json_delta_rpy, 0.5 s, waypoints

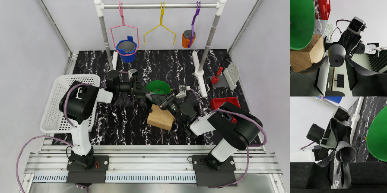R 297 -20 156, 81 59 5, 29 -32 -90, 12. L 324 13 135, 2 -100 -6, 4 -6 100, 35. Camera -119 10 850, 51 2 -86, 0 -100 -2

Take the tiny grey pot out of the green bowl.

{"right": {"position": {"x": 0.8, "y": -0.6, "z": -2.7}, "rotation": {"roll": -0.3, "pitch": 0.6, "yaw": -0.3}, "grip": 0.00}, "left": {"position": {"x": -0.1, "y": 0.3, "z": 0.2}, "rotation": {"roll": -0.1, "pitch": -0.2, "yaw": -0.1}, "grip": 0.65}}
